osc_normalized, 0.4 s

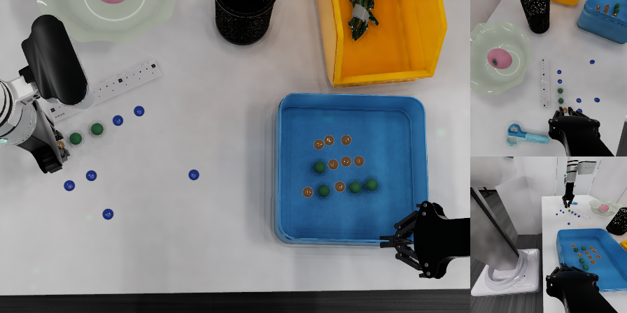R 218 -216 51, 2 67 -74, 100 -3 1, 3. L 346 206 35, 4 -11 -99, -92 -39 0, 13. Camera 149 2 850, 22 -3 -98, -1 -100 3

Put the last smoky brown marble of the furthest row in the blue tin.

[0.000, 0.000, 0.000, 0.000, 0.000, 0.000, 1.00, -0.063, -0.587, 0.374, -0.031, -0.055, -0.137, 1.00]
